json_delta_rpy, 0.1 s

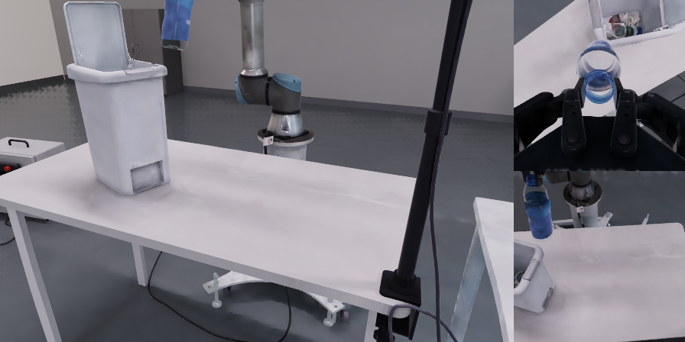R 511 161 581, 23 2 -97, -6 -100 -4, 35. Camera 1030 1127 484, -56 -72 -40, -79 61 0

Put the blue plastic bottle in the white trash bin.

{"arm": {"position": {"x": 4.4, "y": -13.5, "z": 8.8}, "rotation": {"roll": -0.1, "pitch": -0.6, "yaw": 1.4}, "grip": 0.28}}
